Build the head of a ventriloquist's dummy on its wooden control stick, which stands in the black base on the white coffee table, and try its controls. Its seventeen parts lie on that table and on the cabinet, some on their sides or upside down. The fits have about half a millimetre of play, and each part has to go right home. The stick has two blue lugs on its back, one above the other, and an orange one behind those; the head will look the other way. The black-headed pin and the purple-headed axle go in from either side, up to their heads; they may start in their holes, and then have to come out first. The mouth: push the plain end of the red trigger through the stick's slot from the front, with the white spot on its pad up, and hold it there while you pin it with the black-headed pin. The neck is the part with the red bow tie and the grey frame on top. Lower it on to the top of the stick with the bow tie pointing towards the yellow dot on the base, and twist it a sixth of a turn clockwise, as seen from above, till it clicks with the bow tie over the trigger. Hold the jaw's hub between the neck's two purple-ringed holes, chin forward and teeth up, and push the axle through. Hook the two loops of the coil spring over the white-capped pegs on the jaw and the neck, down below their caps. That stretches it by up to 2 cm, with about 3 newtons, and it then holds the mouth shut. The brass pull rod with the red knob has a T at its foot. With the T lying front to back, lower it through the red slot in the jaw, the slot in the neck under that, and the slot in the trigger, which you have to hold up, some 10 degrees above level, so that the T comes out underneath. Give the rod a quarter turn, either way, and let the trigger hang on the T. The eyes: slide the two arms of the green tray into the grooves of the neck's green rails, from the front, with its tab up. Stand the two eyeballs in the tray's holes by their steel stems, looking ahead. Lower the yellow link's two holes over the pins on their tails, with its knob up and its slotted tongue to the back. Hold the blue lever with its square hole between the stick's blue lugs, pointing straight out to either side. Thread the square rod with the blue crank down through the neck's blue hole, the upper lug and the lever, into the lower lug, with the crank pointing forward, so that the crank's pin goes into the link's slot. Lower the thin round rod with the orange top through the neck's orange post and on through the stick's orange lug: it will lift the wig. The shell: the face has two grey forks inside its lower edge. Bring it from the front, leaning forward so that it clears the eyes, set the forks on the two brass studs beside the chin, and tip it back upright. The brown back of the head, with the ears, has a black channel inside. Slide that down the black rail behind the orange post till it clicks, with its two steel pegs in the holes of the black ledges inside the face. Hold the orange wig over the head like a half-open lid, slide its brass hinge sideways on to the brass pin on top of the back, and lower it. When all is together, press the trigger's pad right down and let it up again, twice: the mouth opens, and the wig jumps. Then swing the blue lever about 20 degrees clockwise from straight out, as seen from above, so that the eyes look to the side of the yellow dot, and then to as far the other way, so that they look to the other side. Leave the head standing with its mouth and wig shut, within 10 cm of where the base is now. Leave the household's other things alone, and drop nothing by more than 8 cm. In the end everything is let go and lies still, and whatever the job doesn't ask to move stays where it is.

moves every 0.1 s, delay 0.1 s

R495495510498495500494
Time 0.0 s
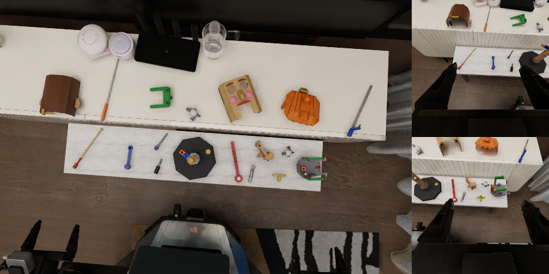C587 R570667190504547588600498496097 L406668206505545589600496496097

R491489520496490500495 L501498501
R486488529493487500490 L501498501
R482490533492485501492
R485494530492489500495
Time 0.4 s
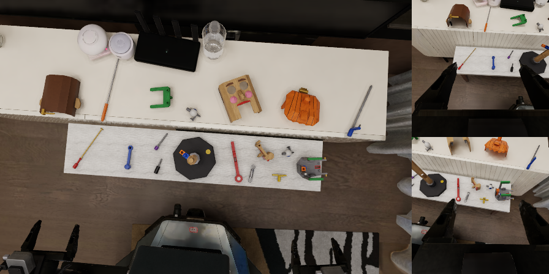C587 R567663197494551586600497509088 L406668206505545589600496496097

R481498530493487500492
R479500532493487500492
R477502532493487500495
R475505531494487500491
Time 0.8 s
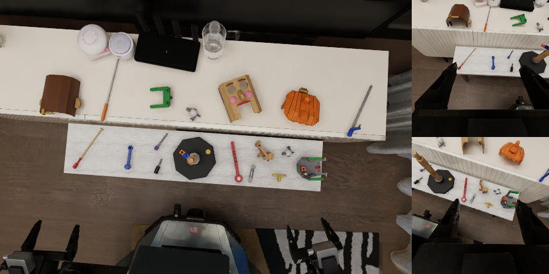C587 R560661210479558579596497528079 L406668206505545589600496496097

R473508531494488499492
R472509530494488499495
R478508521495491500500
R478510519496492500491
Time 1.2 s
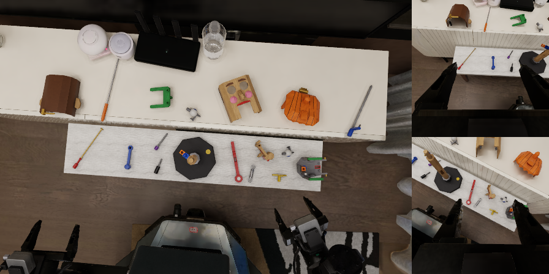C587 R552663219471562572592497540071 L406668206505545589600496496097

R473511520497490500491
R468513524496488500495
R476511517496492500500
R475513515497493500492
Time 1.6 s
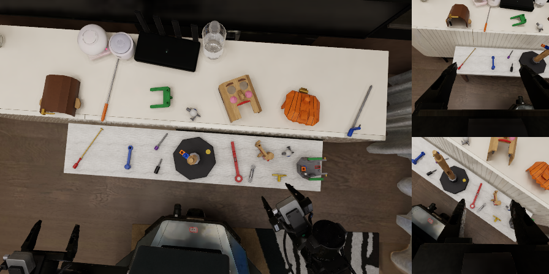C587 R542667227462566565585498552063 L406668206505545589600496496097

R471515515498491499492
R466517517497490499495
R475515512497493499500
R474515510497493500490
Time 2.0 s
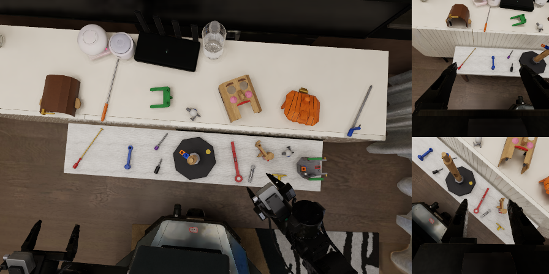C587 R532671232455567559579498562056 L406668206505545589600496496097

R471517510498492499490
R465519512498491500494
R474517507497494500500
R474518505498494499500
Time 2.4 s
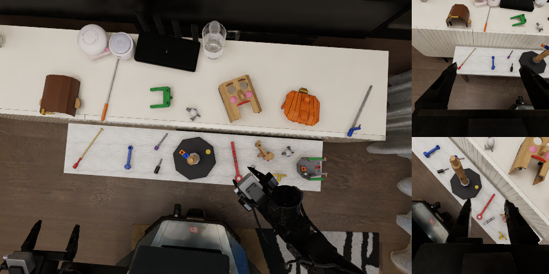C587 R524676235451568554573498568046 L406668206505545589600496496097

R470519505498493499500
R465521507498492500500
R474518504498494500500
R475519502498494500500
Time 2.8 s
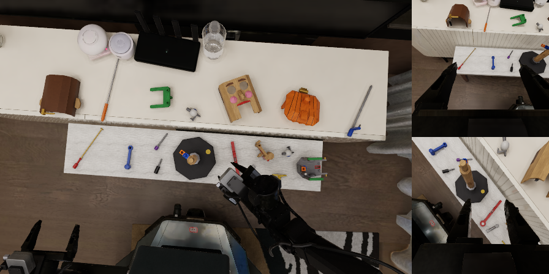C587 R512683237447570548566499575046 L406668206505545589600496496097

R472521502499494499500
R470520503499494500500
R474520500498495500500
R485512500
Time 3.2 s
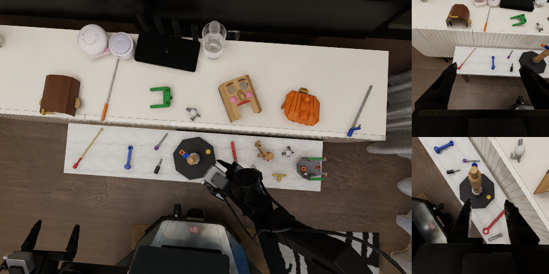C587 R504688238444571544561499579046 L406668206505545589600496496097

R488510501500498500500
R489509502
R489509503500499501500
R491509501
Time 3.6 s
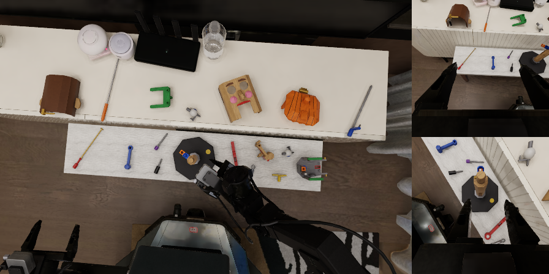C587 R500692238443571542558499581046 L406668206505545589600496496097

R492508502499499500500
R492506502
R492505502
R493505501500499501500
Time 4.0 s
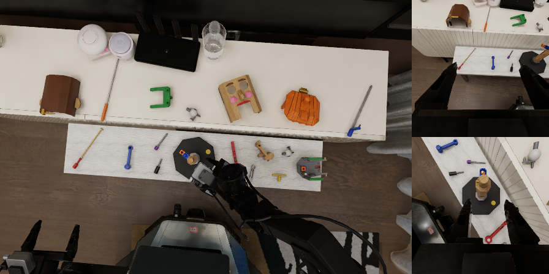C587 R497695239443571541557499582046 L406668206505545589600496496097

R494505501
R496503501
R498501501
R498499502
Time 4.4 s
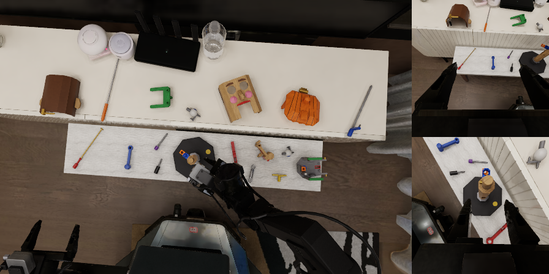C587 R496696239443571540557499582046 L406668206505545589600496496097

R499499502
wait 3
R495506505
R491512507500500502500
R491513506
R492514504
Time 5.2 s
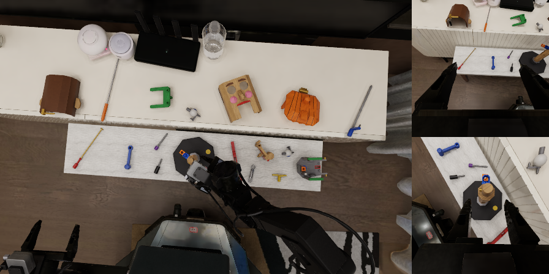C587 R493698241441570541556499583046 L406668206505545589600496496097

R493511504
R494509504
R496506502
R497505502
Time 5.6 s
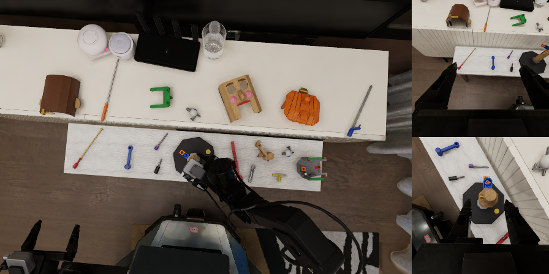C587 R491701242441570540556500583046 L406668206505545589600496496097

R496505503
R495506503
R495507503
R496505502
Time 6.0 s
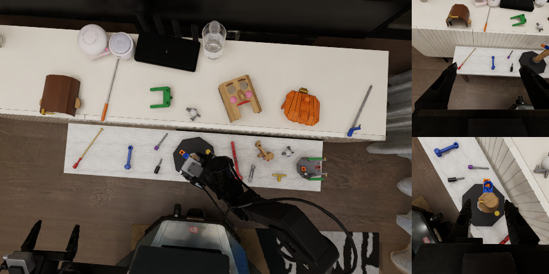C587 R489703243441570541556500583046 L406668206505545589600496496097

R498503501500500500460
R500501500500500500460
R501500500500500500467
R500500500500500500473
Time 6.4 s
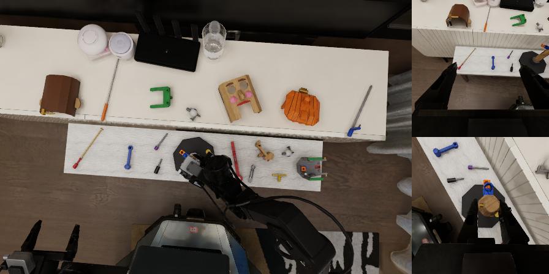C587 R489704244441570541556500583028 L406668206505545589600496496097

R500500500500500500472
R500500500500500500472
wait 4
R500492501
R501484501500502500490
R504485505501508500490
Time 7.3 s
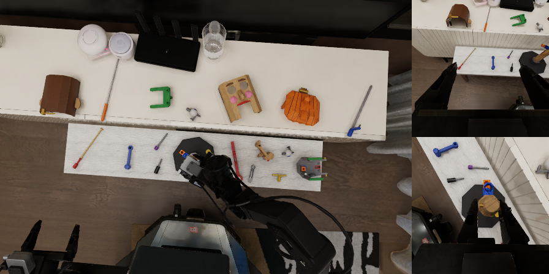C587 R489704243442571540557500582028 L406668206505545589600496496097

R506485507501513501490
R507486509502517502490
R508488510502519502490
R508488511503519502490
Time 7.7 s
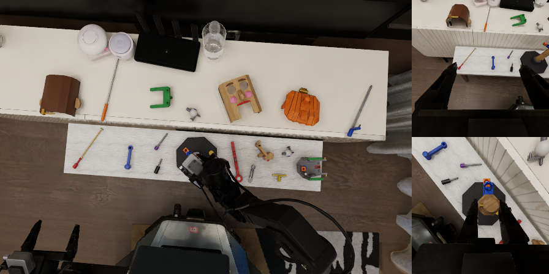C587 R492704245451573548571500571028 L406668206505545589600496496097

R507488510503518502490
R505488510503518502490
R504488511504519502490
R500488508503518501490
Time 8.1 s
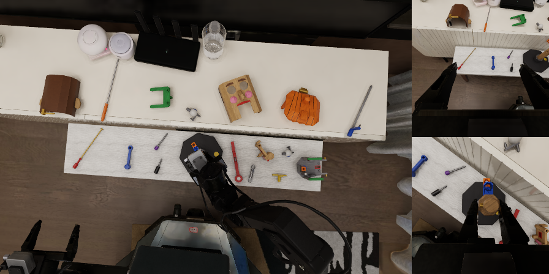C587 R496704247466573560587500549028 L406668206505545589600496496097

R497488505503518501490
R495488505503519502490
R495488507504520502490
R496489508504520502490
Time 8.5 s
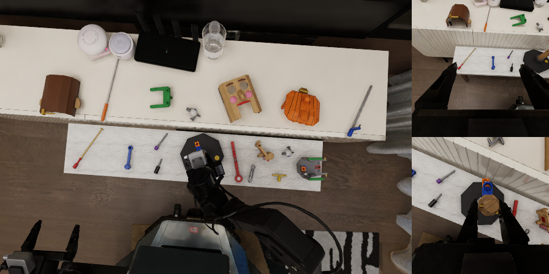C587 R496704247485573566597498524028 L406668206505545589600496496097

R496489507504520502490
R496489507504516502490
R496490506503512502490
R498494507503507502490
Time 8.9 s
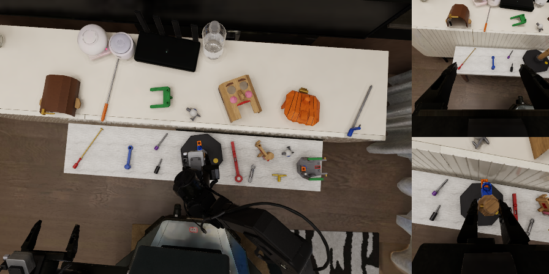C587 R496703247499573569600497504028 L406668206505545589600496496097

R499497508503504502490
R500499508503502502490
R499498507503502502490
R499500507503502502490
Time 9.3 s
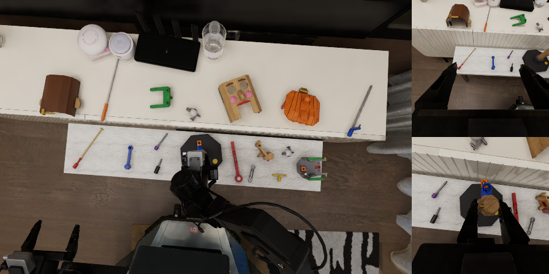C587 R496703248501572570600496503028 L406668206505545589600496496097

R500503506502502502490
R500504506502502503490
R500504506501502502490
R500504506
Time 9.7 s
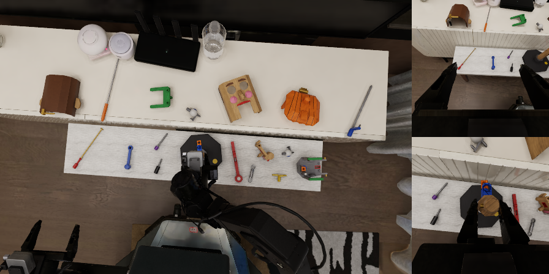C587 R495703248501570571600497503028 L406668206505545589600496496097

R500504506
R501504505
R501504505
R501504505
R501504505
R501504505
R500501503
R499498501500500501490
R499498501500500501514
R499498501500500501514
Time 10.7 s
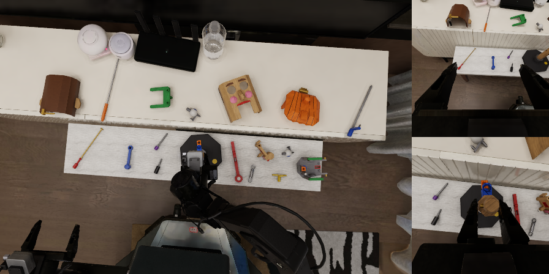C587 R495703248501570571600497502029 L406668206505545589600496496097

R499499501500500501512
hold
hold
hold
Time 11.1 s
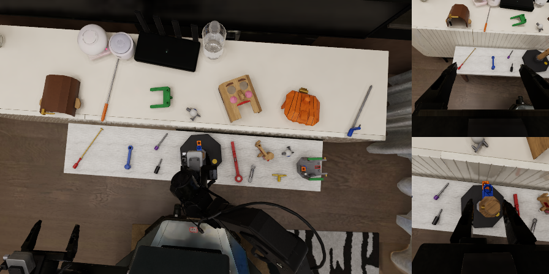C587 R495703248500571571600498502040 L406668206505545589600496496097

hold
R500495496
R500490490
R501482483
R500476477
R499482484
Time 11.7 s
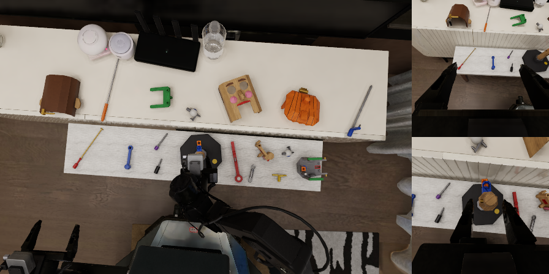C587 R495699244500570571600499501040 L406668206505545589600496496097

R499490493
R501497498
R502500498
R502500498
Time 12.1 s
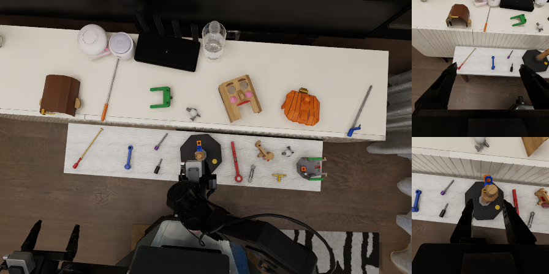C587 R494696242499570571600500502040 L406668206505545589600496496097

R502500499
hold
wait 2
R505500489498502501500
R509500479495504502500
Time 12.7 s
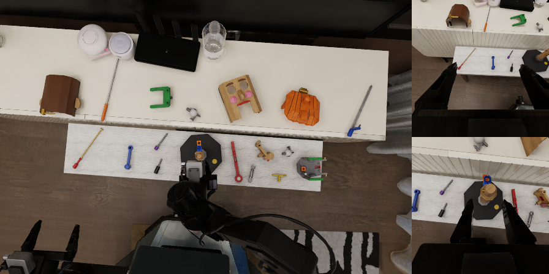C587 R495696241500570571600500501040 L406668206505545589600496496097

R515512480492506502500
R518522487491507502500
R521530491490508501500
R524533492489509501500
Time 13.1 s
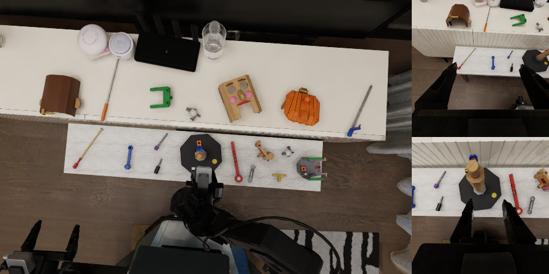C587 R502702235504578563599504489040 L406668206505545589600496496097

R524535492489509501500
R523533493490508501500
R523533492490509501500
R525533491490511501500
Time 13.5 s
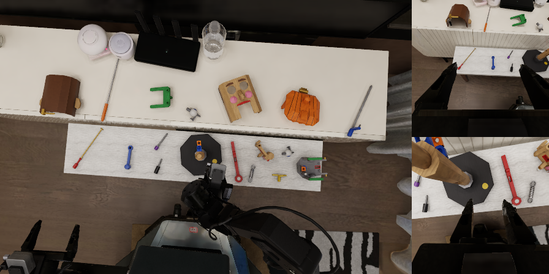C587 R509712232507585553597505478040 L406668206505545589600496496097

R523529491491509501500
R524529490491509501500
R525530489490511501500
R522526491491510501500
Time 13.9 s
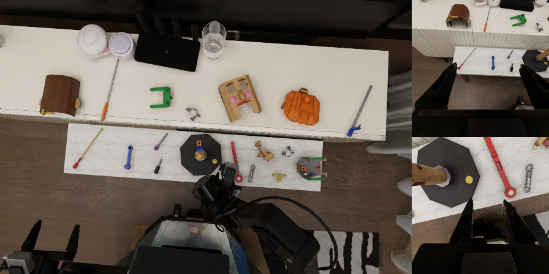C587 R517722228511591541593505464040 L406668206505545589600496496097

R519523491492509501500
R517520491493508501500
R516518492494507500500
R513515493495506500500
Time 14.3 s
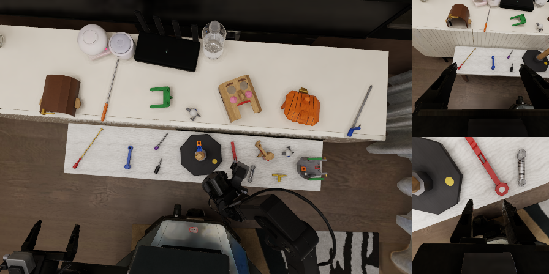C587 R524730226514594530587503451040 L406668206505545589600496496097

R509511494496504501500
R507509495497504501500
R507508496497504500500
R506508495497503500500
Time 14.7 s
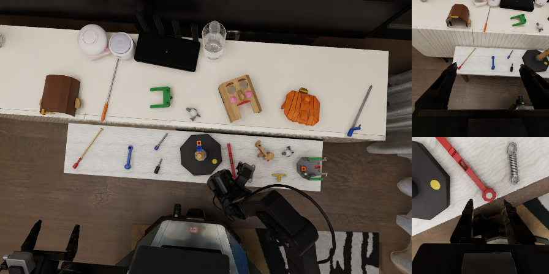C587 R527733224515595526585501447040 L406668206505545589600496496097

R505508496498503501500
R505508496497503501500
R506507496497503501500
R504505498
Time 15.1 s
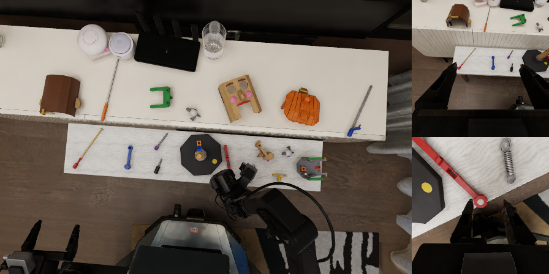C587 R529735223515596523583501444040 L406668206505545589600496496097

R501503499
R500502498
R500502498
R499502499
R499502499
